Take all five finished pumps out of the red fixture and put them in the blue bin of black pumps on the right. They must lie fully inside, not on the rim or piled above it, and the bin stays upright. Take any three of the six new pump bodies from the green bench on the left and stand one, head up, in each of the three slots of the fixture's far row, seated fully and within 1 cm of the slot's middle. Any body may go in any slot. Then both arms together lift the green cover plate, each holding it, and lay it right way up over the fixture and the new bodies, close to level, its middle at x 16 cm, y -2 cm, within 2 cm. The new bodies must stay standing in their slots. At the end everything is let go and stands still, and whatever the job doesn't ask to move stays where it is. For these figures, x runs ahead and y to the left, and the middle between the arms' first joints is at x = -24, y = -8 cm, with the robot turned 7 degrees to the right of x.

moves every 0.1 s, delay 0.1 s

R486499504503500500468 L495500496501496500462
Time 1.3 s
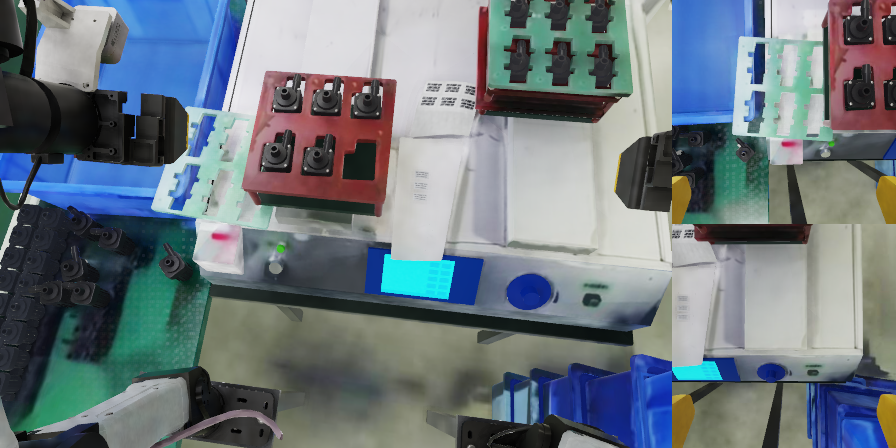C570 R573606292506589545599499488094 L437607312506589545599500487094

R471498508506500499468 L489500492503493500462
R474498506506501499484 L490499492503493500481
R475499506505503500500 L484500491504489501500
R474502510505505500500 L479504491503486501500
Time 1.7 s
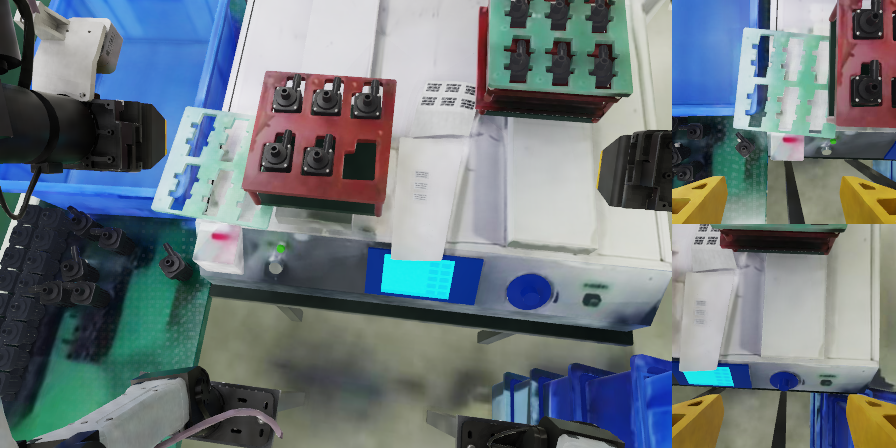C570 R565606295505587550600500491062 L435609310505589545600499491057

R468505514504504500500 L474509490502483501500
R469509515503505500500 L473510491501482501500
R471511517502506500500 L472510490501482501500
R470513518502506500500 L471511490502481501500
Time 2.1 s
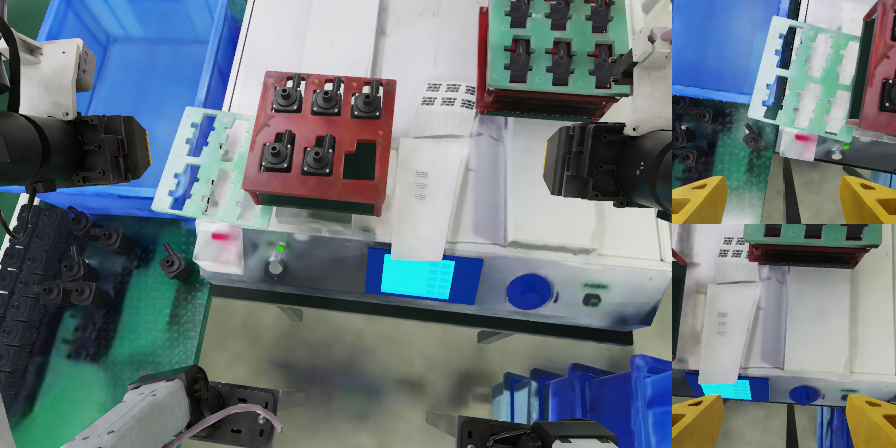C570 R553608300504584554600500493062 L428613307497590544600499507057

R468513519502506499500 L471512490502481501500
R467512518503506499500 L472512489502482501500
R467508519504506499500 L473513490501483501500
R468506519505506499500 L473514490501484501500
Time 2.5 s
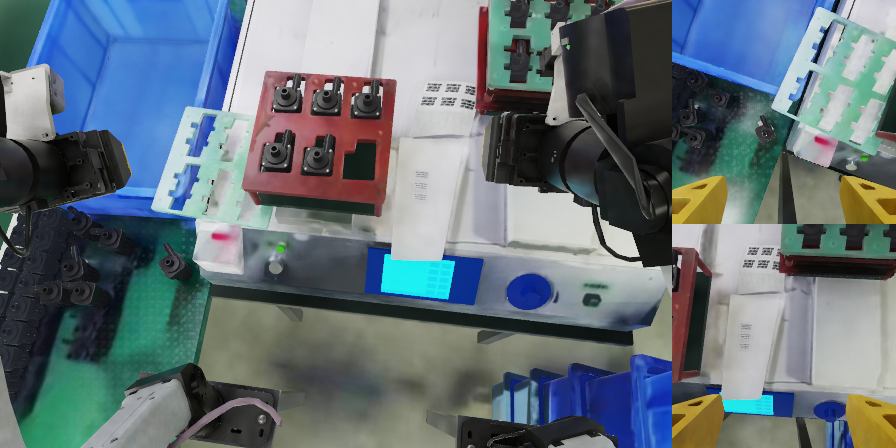C570 R540612306504583556600500493062 L419619304489590543597500526057

R467504520506506499500 L474514490502484501500
R467501521507506500500 L474515490502485501500
R466498522507506500500 L475515491502486502500
R466495523508506501500 L476516491501487502500
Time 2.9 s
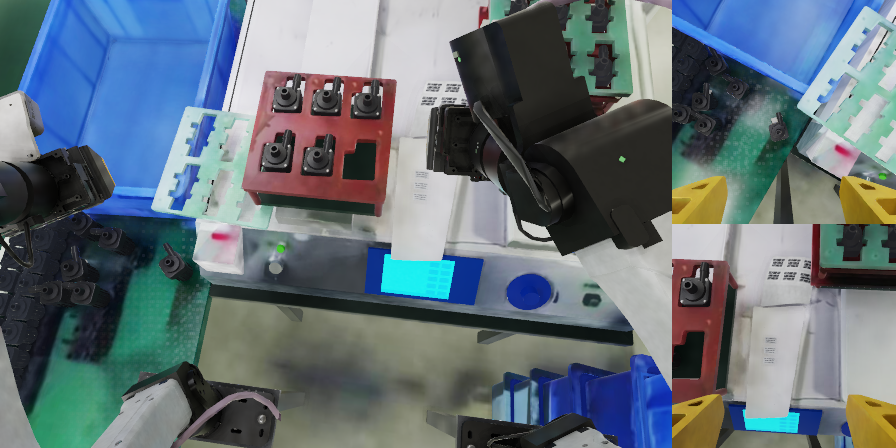C570 R527615311505581559600500492062 L412626301483590540591500541057

R464492524509505501500 L476518491501488501500
R464493523509505501500 L476519491501489501500
R465495522509505501500 L477519492500490501500
R464497522508504500500 L478521492500491501500
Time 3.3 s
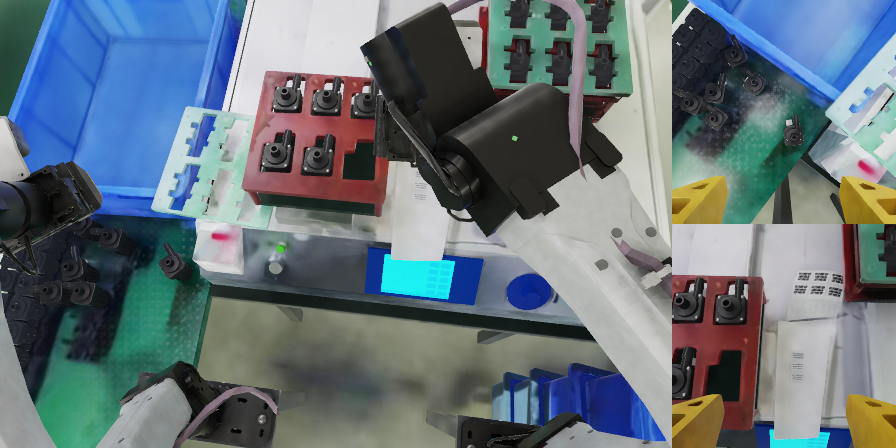C570 R514617318505577563600501491062 L404634299478590537586500552057

R464497522508504500500 L477524493499491500500
R463496522509504501500 L478527492498491499500
R463497522509504501500 L479527493498492499500
R462497522508504501500 L479527493499492500500
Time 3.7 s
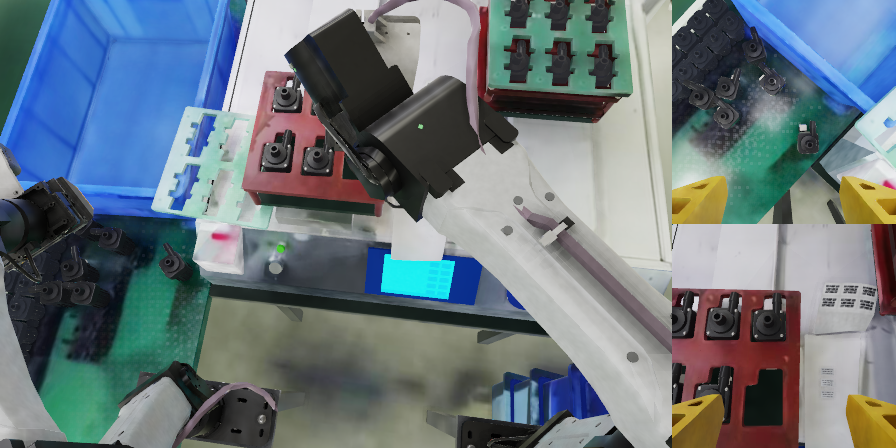C570 R501620324506574567600501491062 L398642297475591534580500560057

R463497522508504500500 L480525493499492500500
R462498522508504500500 L480525492499493500500
R462498521509503501500 L479525492499493500500
R463497521509503501500 L480525492499493500500
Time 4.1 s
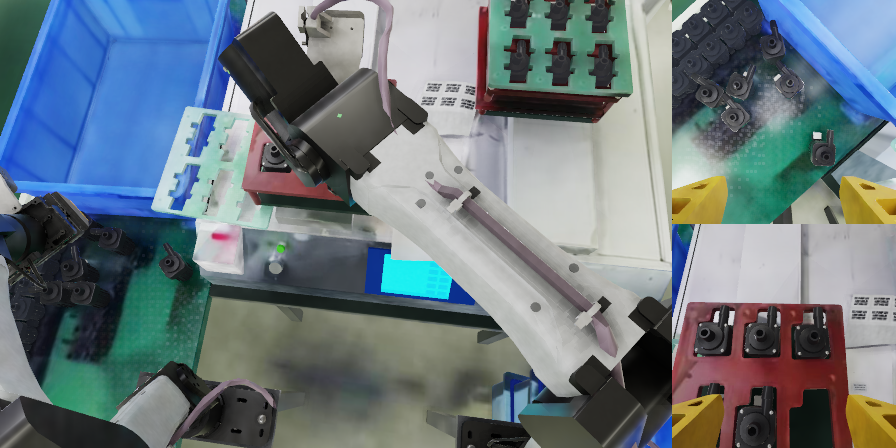C570 R489622330507571570599501490062 L391650295472591532575500566057

R464501521508503500500 L480526492499493500500
R463504523508503500500 L480526492499493500500
R466507522507503500500 L481525492499493500500
R472513522506503500500 L482523492499494500500
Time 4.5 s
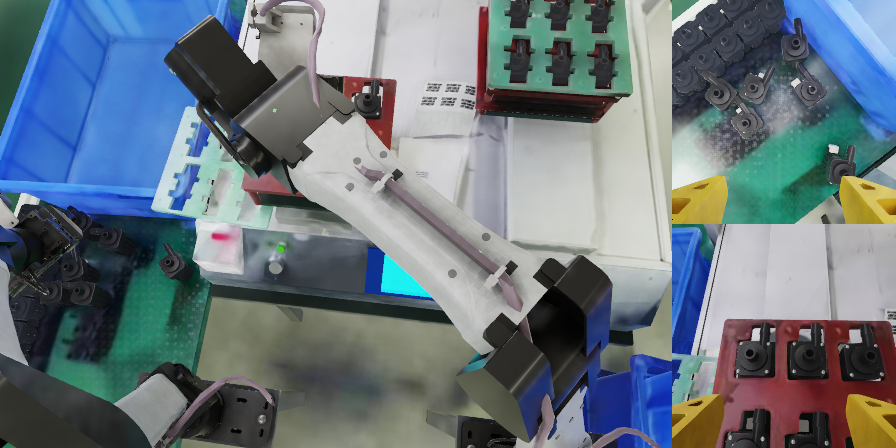C570 R476625336507567574599501490062 L385659293470591529570500572057

R479515521506503500500 L484520493499494500500
R485516520506503500500 L486517493499495500500
R488512516505502500500 L489514494499496500500
R493510511503502499500 L491510495499496500500
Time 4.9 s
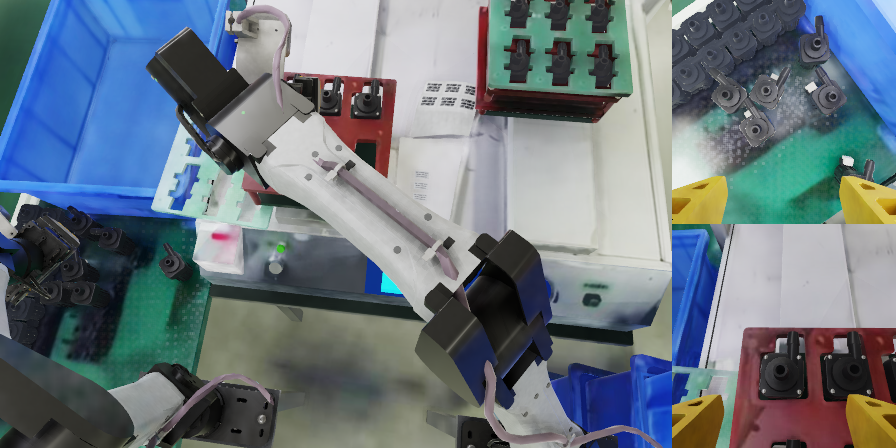C570 R470632342508565576599502489062 L381665292469591527566500575057

R496508508 L493507497
R498507507 L494505497
R499507507502501499500 L494504497
R502513504500501497500 L495504496
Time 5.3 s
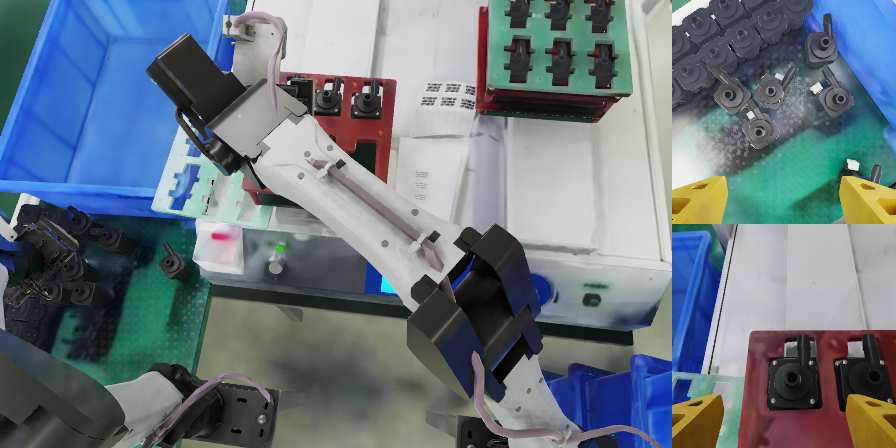C570 R468635344507564577599503488062 L379667291469591526565500576057

R503515503499501496500 L495504497
R503518503499501496500 L495504497500498501500
R502517504499501496500 L495504497
R502516504499501496500 L495504497
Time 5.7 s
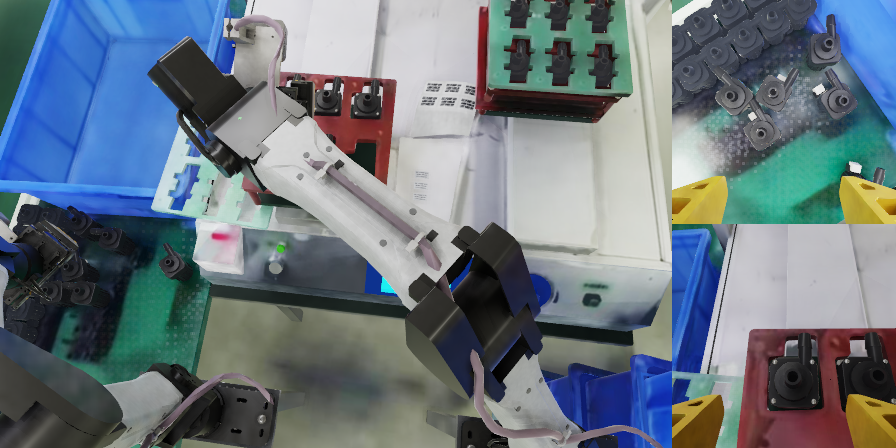C570 R468636344507564577599503488062 L379668291468591526564500577057

R501513504500501497500 L496503497
R501510503500501497500 L496502498
R502509503500501497500 L497502498
R502509503500501497500 L496501498
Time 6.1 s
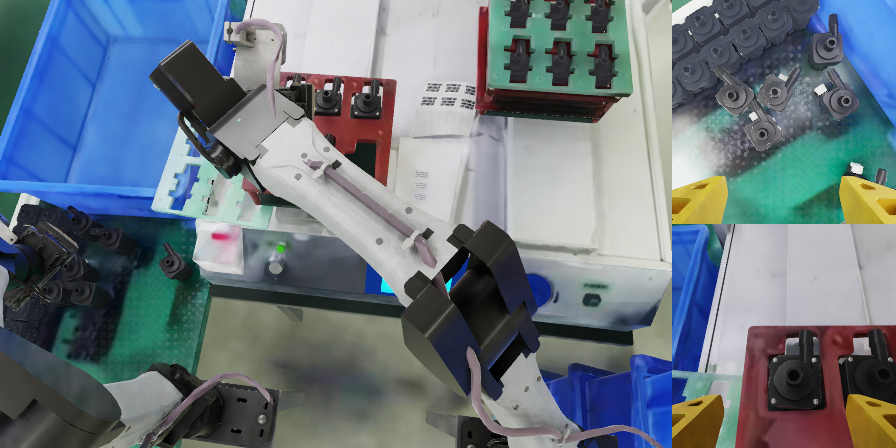C570 R468638344507564576599502488062 L378669291468591526564500577057

R502509503500501497500 L496501498
R502509503500501497500 L497501498
R502509503500501497500 L497501498
R502509503500501497500 L496501498
R502508502 L497501498
R502504502 L497501498
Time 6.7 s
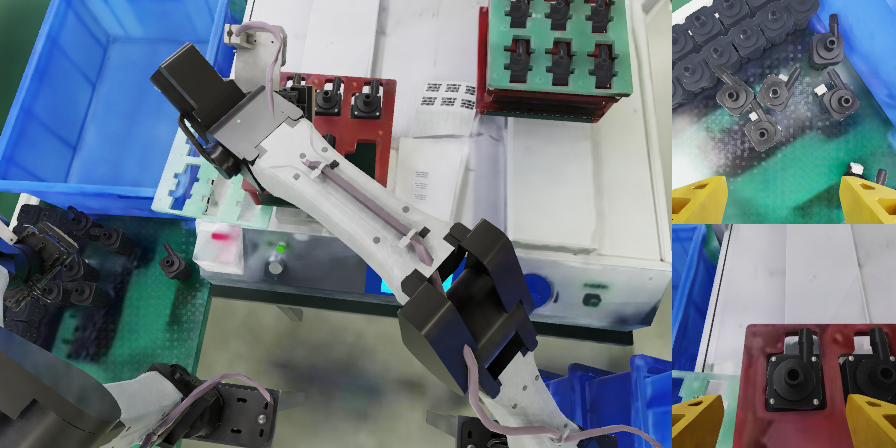C570 R468639345508564576599501488062 L378669291468591526564500577057

R502501501 L497501498
L497501498
L496501498
L497501498
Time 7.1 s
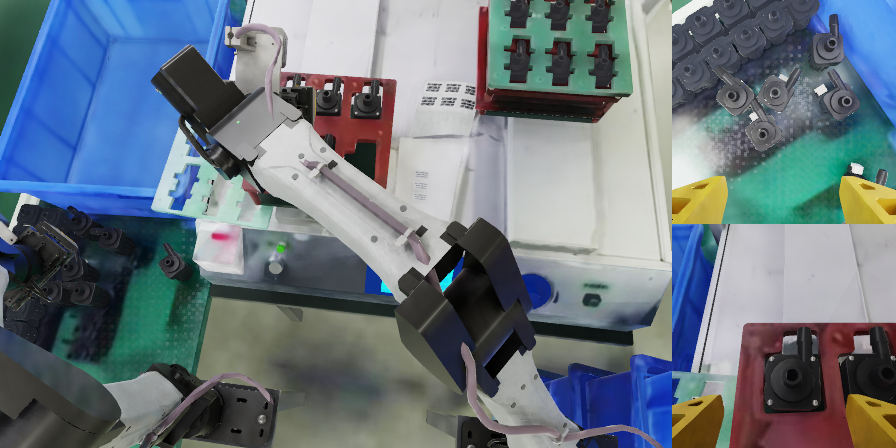C570 R468640345509564576599501488062 L378669291468591526564500577057

L498501499
hold
hold
hold
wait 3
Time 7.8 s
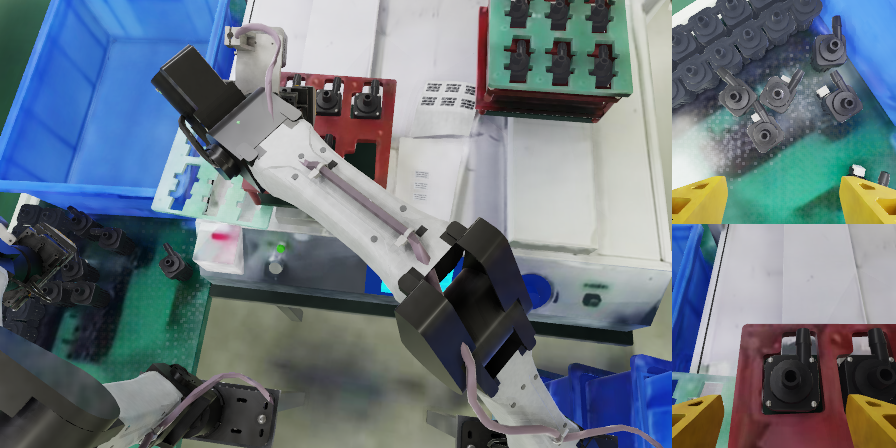C570 R468640345510564576599500488062 L378669290468591526563500577056

R501505505500501500486
R503510509500501500486
R504515511500501500494
R504514510
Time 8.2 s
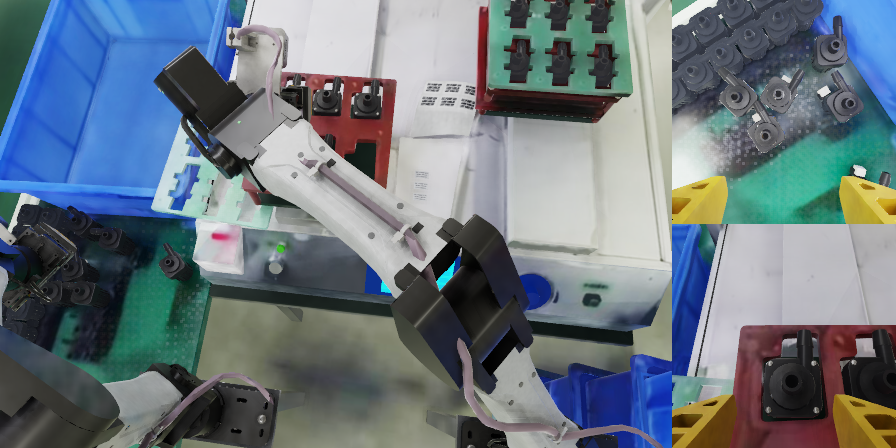C570 R468642347510564577599500487049 L378669290468591526563501578056

R503511506
R501510504
R500509503
R500509503
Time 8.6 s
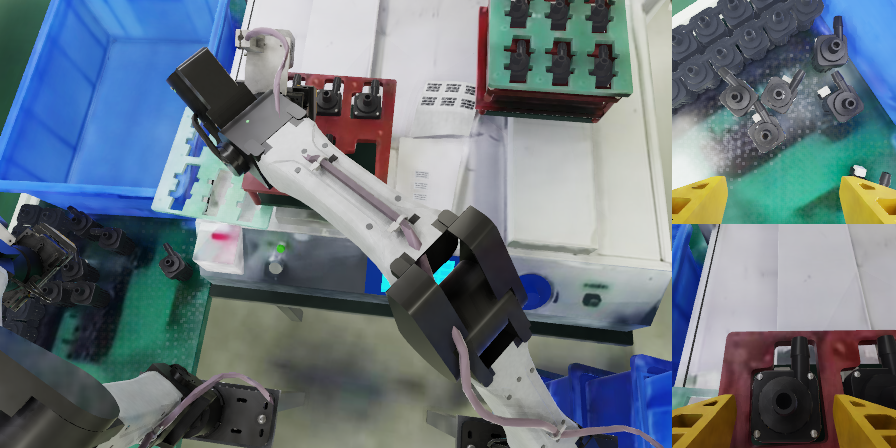C570 R470645349511563577599500486049 L377669290468591526563501578056

R500509503
R500509503
R499510503
R499509502
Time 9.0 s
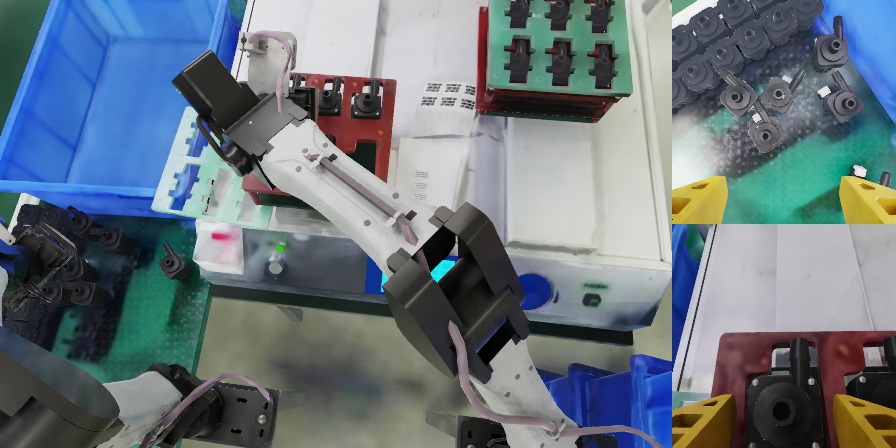C570 R470648350511563577599499486049 L377669290468591526563501578056

R499506501
R498504500
R498504499
R499504500
R498504499
R499504499
R499504499
R499504499
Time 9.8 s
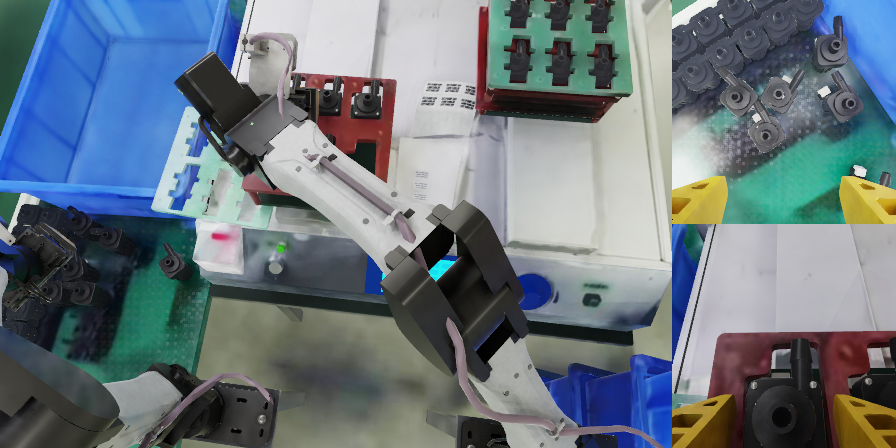C570 R470649351511563577599500486049 L377669290468591526563501578056

R499504499
R499504499
R499504499
R499504499
R499504499
R499504499
R499504499
R499503499
R499503499
R499503499
R499503499
R499503499
R500503499498500500460
R500503499499500500460
R499502500499500500461
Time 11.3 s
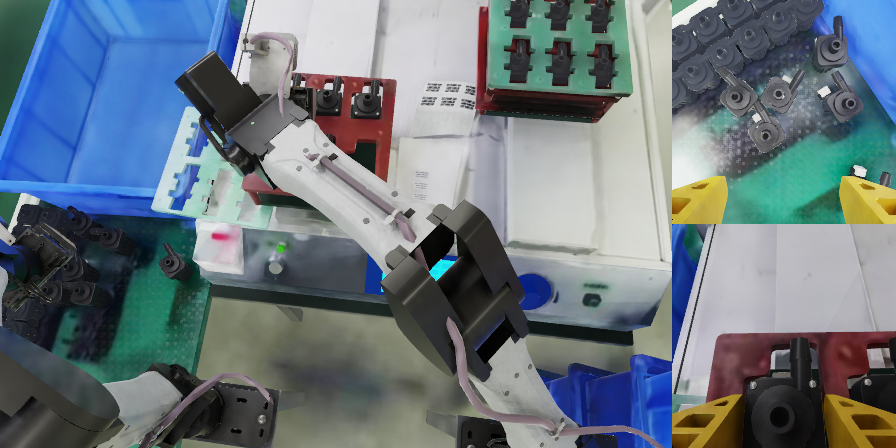C570 R470649351511563577599500486039 L377669290468591526563501578056

R499503499499500500461
R499503499499500500461
R499503499
R499503499
R497480500502500502490
R495457501506500505490
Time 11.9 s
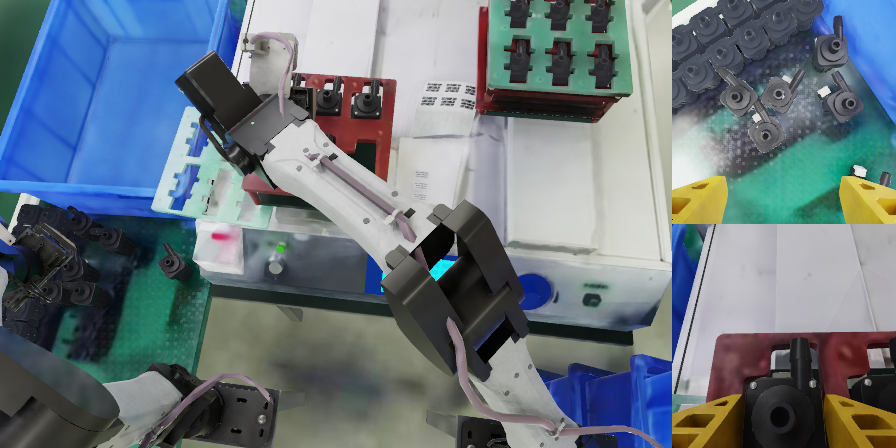C570 R470649351511563577599500486039 L377669290468591526563501578056

R495444501508500505490
R495431500510501505490
R496422500512501505490
R497417500514502505490
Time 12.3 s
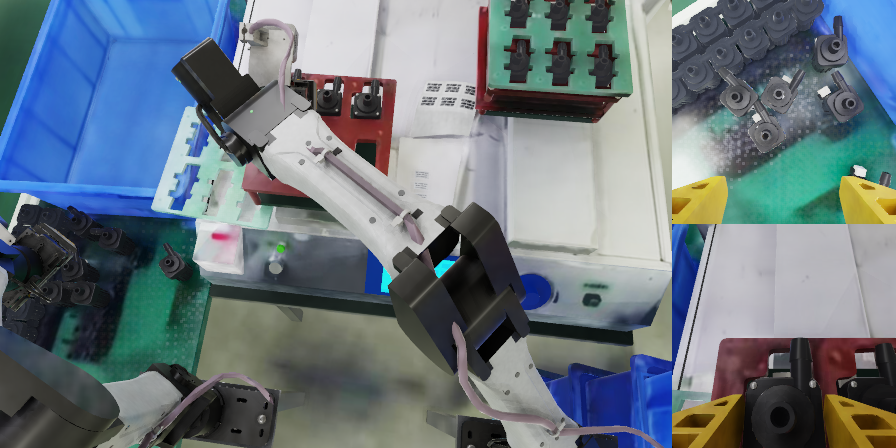C570 R471643351511565575599499487039 L377669290468591526563501578056

R499419492514502504490
R499419484514502504490
R509429473510503502490
R509432479511503504490
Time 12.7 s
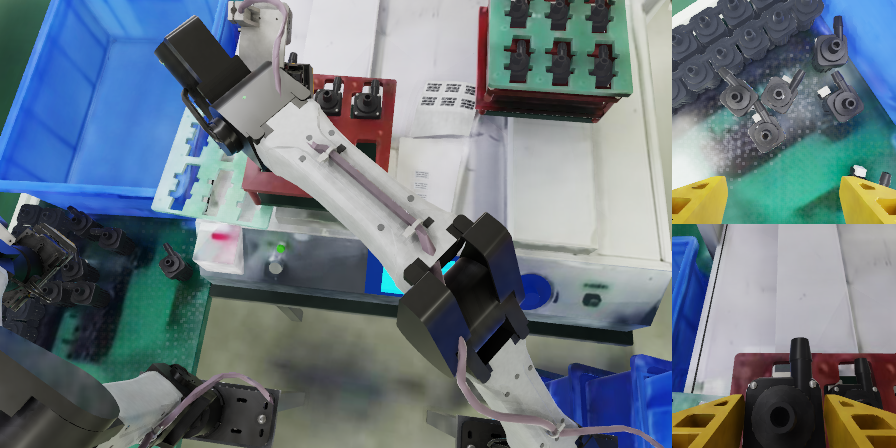C570 R471635349511563577599498487039 L377669290468591526563501578056

R518433471509504504490
R520441470508504503490
R530450474507506504490
R538457479507508505490
